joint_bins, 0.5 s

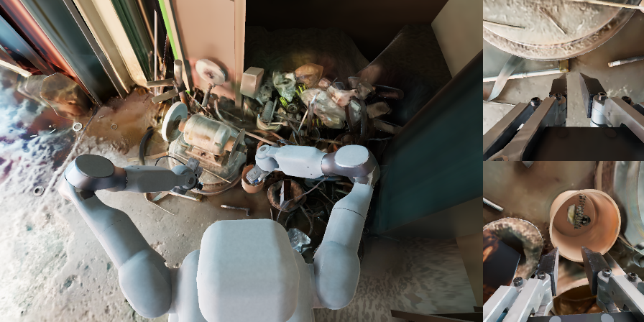R joints 24 64 -96 85 10 -18 -44, 487 -106 205, 13 3 -99, 75 65 12, 27. L joints -37 -52 115 -103 -128 18 -28, 437 192 222, 21 -6 -97, -38 -93 -2, 15. Camera 10 18 1503, 39 -3 -92, -3 -100 2

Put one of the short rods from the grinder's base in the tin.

145 100 122 172 123 114 128 67 145 124 115 141 102 109 109 36
